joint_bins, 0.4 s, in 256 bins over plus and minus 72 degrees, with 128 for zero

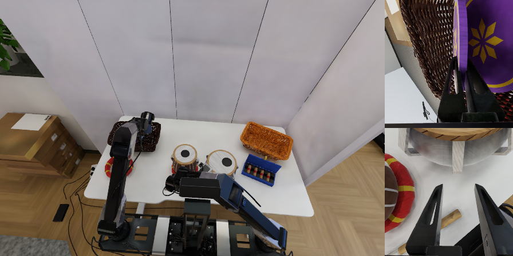R joints 70 139 -107 78 -40 117, 225 -49 116, 52 -47 -71, -66 -75 1, 37. L joints -4 145 -110 38 47 23, 499 411 101, 28 71 -64, -22 -60 -77, 7. Camera -130 13 928, 65 2 -76, 6 -100 2

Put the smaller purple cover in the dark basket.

128 128 128 128 128 128 99 128 128 128 128 128 128 0
